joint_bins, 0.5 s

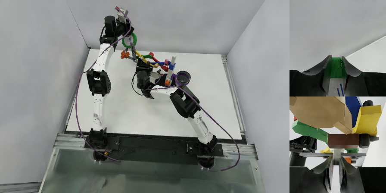R joints 51 137 94 43 54 90, 496 109 186, 100 -7 1, 1 0 -100, 12. L joints -5 143 144 -9 28 -1, 683 180 289, 84 -53 -11, -52 -85 8, 18. Camera -159 42 930, 47 3 -88, 6 -100 0

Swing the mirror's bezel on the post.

128 128 128 128 128 128 0 130 101 66 187 132 118 31
